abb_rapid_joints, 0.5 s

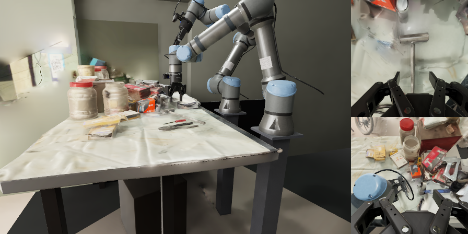R joints -72 -54 -111 -76 82 15, 380 -291 424, 50 0 -87, -1 -100 -1, 88. L joints -122 -106 -106 -58 90 34, 398 -168 93, -1 0 -100, -92 -40 1, 71. Camera 652 994 289, -20 -95 -24, -98 21 0
T_ROB_R: MoveAbsJ [-72.3,-54.2,-111.4,-75.5,81.6,15.5], vmax, fine, tool0;
T_ROB_R: g_MoveTo 87.6;
T_ROB_L: MoveAbsJ [-121.6,-106.4,-106.2,-57.5,90.1,34.1], vmax, fine, tool0;
T_ROB_L: g_MoveTo 70.6;

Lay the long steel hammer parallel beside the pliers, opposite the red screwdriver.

T_ROB_L: MoveAbsJ [-121.5,-108.7,-108.1,-53.2,90.1,34.2], vmax, fine, tool0;
T_ROB_L: g_MoveTo 44.8;
